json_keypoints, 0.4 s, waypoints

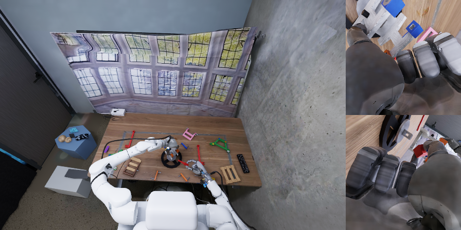R 384 -113 126, 13 96 -25, -94 20 28, 13, tips -48 -157 229, -47 -177 229, -23 -147 130, -4 -151 127, 16 -156 123. L 486 12 166, 20 18 -96, 68 -73 0, 70, tips -76 128 225, -79 215 223, -30 149 127, -9 149 125, 11 154 120. Camera -87 5 1293, 65 0 -76, 2 -100 1
{"right": {"points": [368.4, -228.1, 155.6, 399.1, -116.2, 121.0, 368.1, -109.7, 130.1], "thumb": [-48.5, -157.0, 229.4], "index": [-47.2, -177.1, 229.4], "middle": [-22.7, -147.1, 130.1], "ring": [-4.2, -151.2, 127.5], "little": [15.7, -155.9, 123.4]}, "left": {"points": [462.3, -9.4, 281.6, 516.5, -21.2, 166.0, 455.0, 45.0, 165.7], "thumb": [-75.7, 127.6, 224.7], "index": [-79.1, 214.8, 223.4], "middle": [-30.1, 148.9, 127.2], "ring": [-9.2, 149.2, 124.9], "little": [10.5, 154.3, 120.2]}}

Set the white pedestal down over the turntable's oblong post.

{"right": {"points": [368.3, -228.0, 155.3, 392.9, -114.8, 122.5, 374.1, -110.9, 128.1], "thumb": [-48.4, -156.9, 229.4], "index": [-47.1, -176.8, 229.3]}, "left": {"points": [460.2, -11.1, 274.5, 499.1, -7.9, 158.5, 466.6, 27.6, 158.6], "index": [-79.1, 214.7, 223.4]}}
